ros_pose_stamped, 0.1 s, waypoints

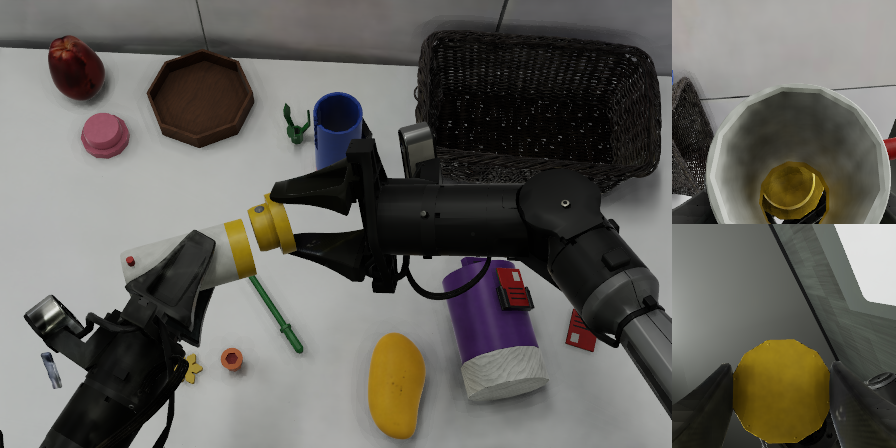R 299 41 329, 6 97 -25, -45 -20 -87, 51. L 255 113 334, 92 -38 3, -6 -5 100, 48. Camera 16 -16 951, 41 3 -91, 7 -100 0
right_pose: {position: {x: 0.2989, y: 0.0412, z: 0.3291}, orientation: {x: -0.766, y: 0.200, z: 0.120, w: 0.599}}
right_gripper: {position: 0.0514}
left_pose: {position: {x: 0.2549, y: 0.1134, z: 0.3338}, orientation: {x: 0.591, y: 0.367, z: 0.419, w: 0.583}}
left_gripper: {position: 0.0475}

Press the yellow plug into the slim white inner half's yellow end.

right_pose: {position: {x: 0.2945, y: 0.0410, z: 0.3401}, orientation: {x: -0.761, y: 0.193, z: 0.125, w: 0.606}}
right_gripper: {position: 0.0398}
left_pose: {position: {x: 0.2568, y: 0.1209, z: 0.3414}, orientation: {x: 0.575, y: 0.366, z: 0.436, w: 0.587}}
left_gripper: {position: 0.0366}
